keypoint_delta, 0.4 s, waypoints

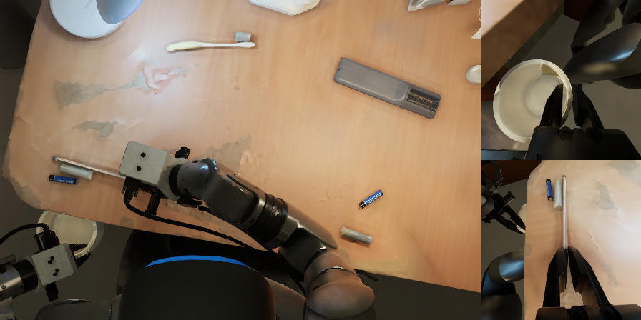R -100 833 13, -67 75 1, 26 22 94, 6. L -207 916 -109, 64 73 25, 36 0 -93, 12. Camera 852, 7 100 6, 100 -7 0

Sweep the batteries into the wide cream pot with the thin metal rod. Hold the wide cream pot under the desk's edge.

R497500482506501486500500475 L500500500496500511505500489
